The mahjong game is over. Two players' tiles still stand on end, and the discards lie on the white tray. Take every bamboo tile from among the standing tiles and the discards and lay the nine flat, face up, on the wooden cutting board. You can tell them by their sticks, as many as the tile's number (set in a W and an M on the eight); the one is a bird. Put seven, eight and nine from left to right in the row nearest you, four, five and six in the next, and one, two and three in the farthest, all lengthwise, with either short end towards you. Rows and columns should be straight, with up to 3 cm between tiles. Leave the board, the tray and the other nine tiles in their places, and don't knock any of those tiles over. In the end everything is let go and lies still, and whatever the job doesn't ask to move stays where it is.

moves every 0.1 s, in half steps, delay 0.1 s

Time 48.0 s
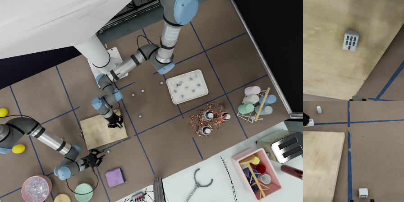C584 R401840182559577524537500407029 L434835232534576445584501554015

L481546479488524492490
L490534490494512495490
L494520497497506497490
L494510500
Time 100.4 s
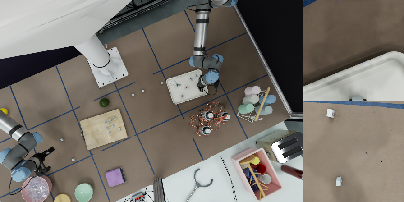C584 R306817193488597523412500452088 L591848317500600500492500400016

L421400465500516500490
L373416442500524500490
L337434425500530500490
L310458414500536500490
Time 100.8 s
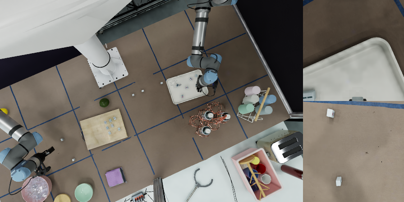C584 R306817193488597523412500452088 L583837313500600500487500401016

L294474407500538500490
L287486403500540500490
L283492402500540500490
L281496400500540500490
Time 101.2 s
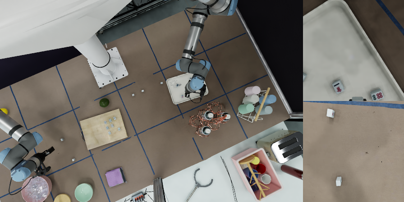C584 R306817193488597523412500452088 L559834302500600500472500404016

L280500402500540500490
L280500402500540500490
L278500401500540500490
L280502402500540500490
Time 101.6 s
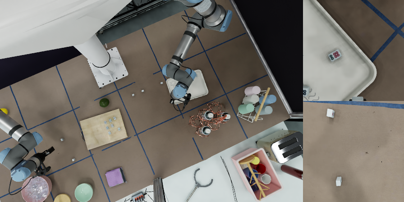C584 R306817193488597523412500452088 L533834289500600500456500410016

L281502400500540500490
L281502400500540500490
L281502400500540500490
L280502402500542500490
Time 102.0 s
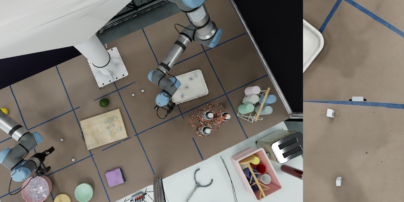C584 R306817193488597523412500452088 L507834277500600500442500419016

L280502402500542500490
L280502402500542500490
L280502399500540500490
L280502399500540500490
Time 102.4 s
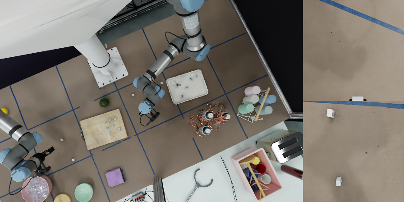C584 R306817193488597523412500452088 L481834265500600500429500430016

L280502399500540500490
L281504400500540500490
L281506400500540500490
L290516406500538500490
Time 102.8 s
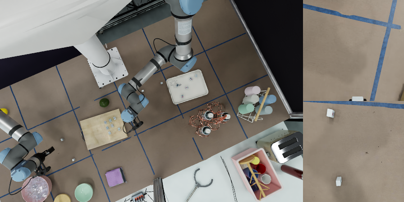C584 R306817193488597523412500452088 L454835253500600500418500442016

L301526411500536500490
L345542432500528500490
L385556450500522500490
L428554469500514500490
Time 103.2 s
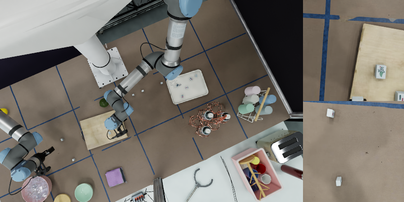C584 R306817193488597523412500452088 L431838242500600500411500455016

L457550482500508500490
L477534490
L488522495
L494510497
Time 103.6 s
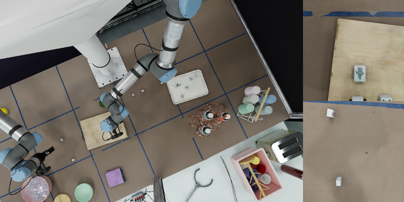C584 R306817193488597523412500452088 L425844239500600500409500459016

L496506499
hold
hold
hold
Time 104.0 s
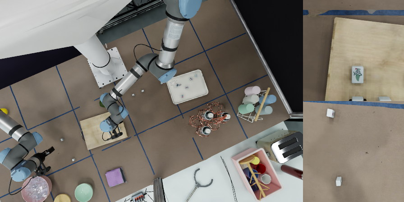C584 R306817193488597523412500452088 L424845239500600500409500459016

hold
hold
hold
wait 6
L503500500500500500514
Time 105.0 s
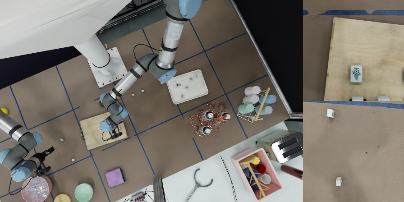C584 R306817193488597523412500452088 L424845239500600500409500459016

L503500500500500500513
L512474505500500500513
L519448509500502500513
L562438536500504500509
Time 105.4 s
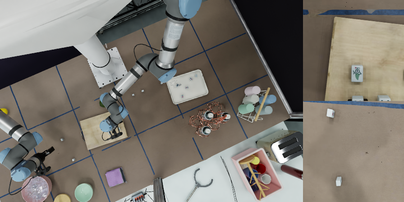C584 R306817193488597523412500452088 L424844240500600500409500459024

L606434560500508500500
L646450587500510500500
L675464605500512500500
L692478616500514500500
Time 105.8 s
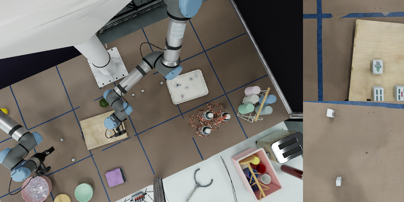C584 R306817193488597523412500452088 L435838246500600501408500462029

L701486621500516500500
L706492625499516501500
L707496627499516501500
L707498627499516501500
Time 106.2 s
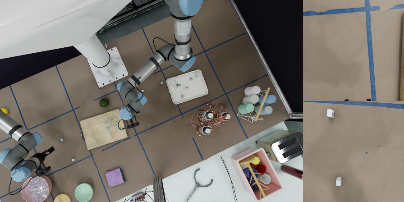C584 R306817193488597523412500452088 L458836260500600501405500467029

L707498627500516500500
L708498625500514500500
L708498625500514500500
L707500624500514500500
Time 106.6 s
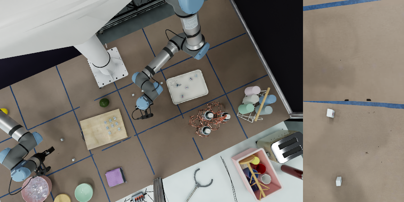C584 R306817193488597523412500452088 L484836275500600501404500474029

L706500625499516499500
L706500625497516500500
L706500625497516500500
L706500625499516501500
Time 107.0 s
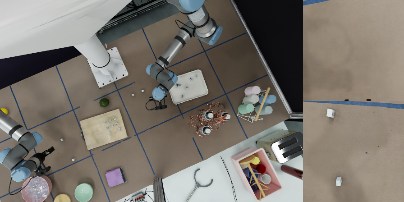C584 R306817193488597523412500452088 L509837291500600500402500480029

L706500625500516500500
L706500625500516500500
L706500625500516500500
L707500627500516500500
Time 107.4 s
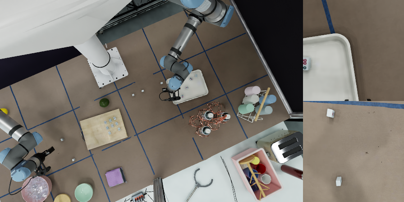C584 R306817193488597523412500452088 L534837306500600500401500486029

L707500627500514500500
L707502627500514500500
L707504627500514500500
L691502618500514500500
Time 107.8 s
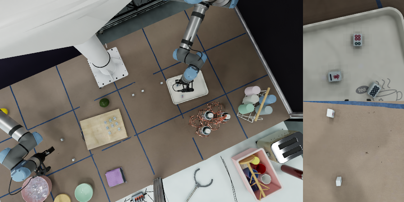C584 R306817193488597523412500452088 L559837321500600500400500492029

L675502608500514500500
L638502587500510500500
L609502568500508500500
L571502544
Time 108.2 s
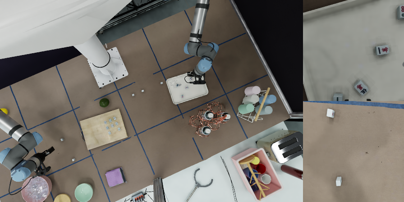C584 R306817193488597523412500452088 L580838334500600500400500498029

L543502527
L523500513
L512500505
L504500501
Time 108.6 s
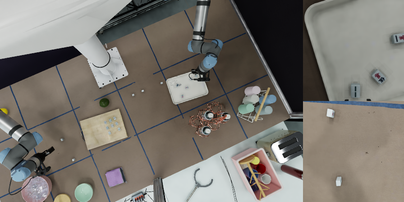C584 R306817193488597523412500452088 L586838338500600500400500500029

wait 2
L497500497
L497500497
L497500497
L496500499
L496500499
L496500499
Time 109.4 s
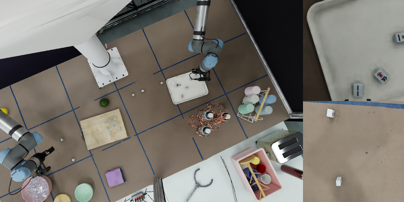C584 R306817193488597523412500452088 L587838338500600500400500499029

hold
hold
hold
hold
